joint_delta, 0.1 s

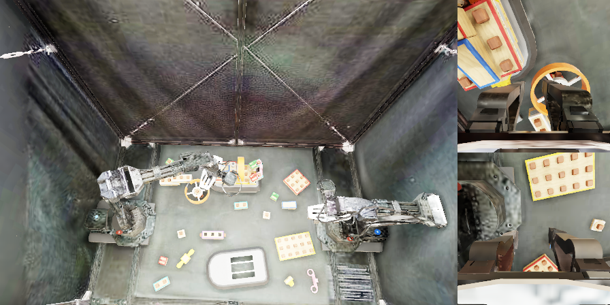R joints -2 -45 45 0 89 88, 2 -335 198, 0 0 -100, -1 100 0, 40. L joints 27 10 7 0 72 46, 177 111 135, 0 -1 -100, -94 35 0, 21. Camera -219 19 1228, 44 2 -90, 3 -100 0

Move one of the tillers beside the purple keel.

R500500500500500500501 L461538436498511388501
